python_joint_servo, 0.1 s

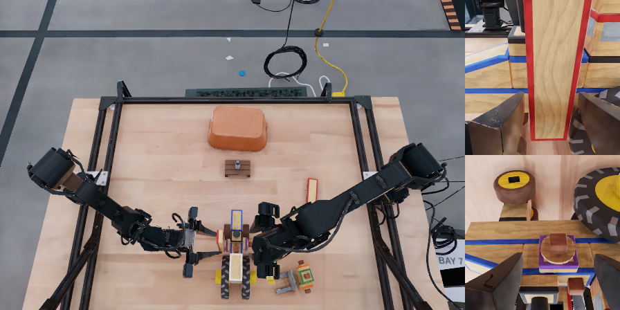R joints 27 105 81 -39 14 -153, -165 -44 147, 1 51 -86, -100 5 2, 53. L joints -33 106 34 55 -30 -9, -163 48 118, -3 -97 -25, -100 3 0, 40. Camera -298 -4 1021, 41 1 -91, 0 -100 -1
right.servo_j([0.466, 1.824, 1.421, -0.687, 0.239, -2.670])
right.gripper.move(0.053)
left.servo_j([-0.568, 1.851, 0.597, 0.961, -0.520, -0.150])
left.gripper.move(0.040)

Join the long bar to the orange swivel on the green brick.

right.servo_j([0.454, 1.758, 1.495, -0.891, 0.132, -2.503])
right.gripper.move(0.054)
left.servo_j([-0.570, 1.694, 0.644, 0.762, -0.524, -0.151])
left.gripper.move(0.039)
